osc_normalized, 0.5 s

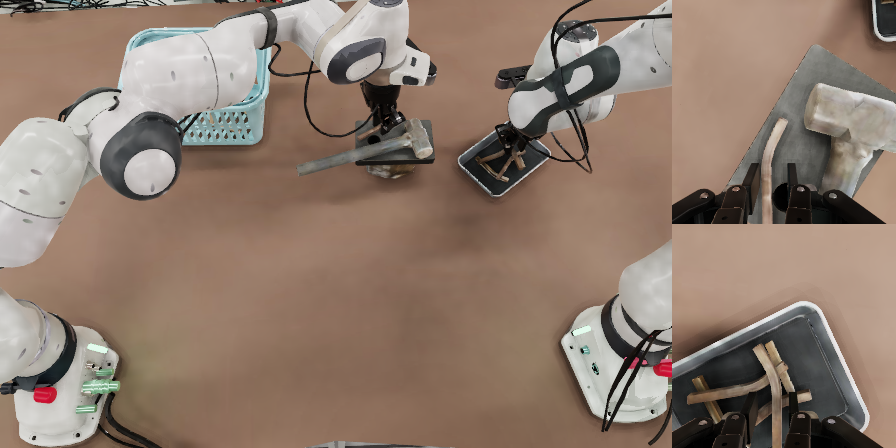R 449 -426 46, 1 0 -100, 19 -98 0, 28. L 476 -113 114, 0 -6 -100, -87 -49 3, 28. Camera -245 9 1071, 45 -1 -89, -4 -100 -1

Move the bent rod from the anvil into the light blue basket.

[-0.032, -0.008, -0.041, 0.009, 0.017, 0.004, 0.38, -0.018, 0.022, -0.039, 0.023, 0.015, -0.001, 0.38]
